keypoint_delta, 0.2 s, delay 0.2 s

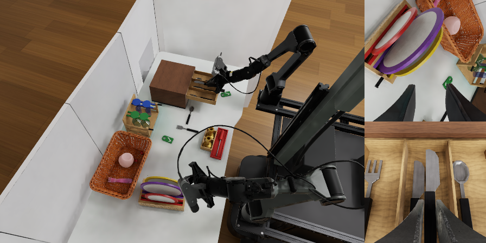R 139 974 822, -73 66 20, 28 1 96, 11. L 22 844 257, -58 74 33, -39 -61 69, 30. Camera 1107, 0 85 52, 100 0 0

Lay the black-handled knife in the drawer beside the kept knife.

R499515500504500511498499491 L500500500498497503502503497
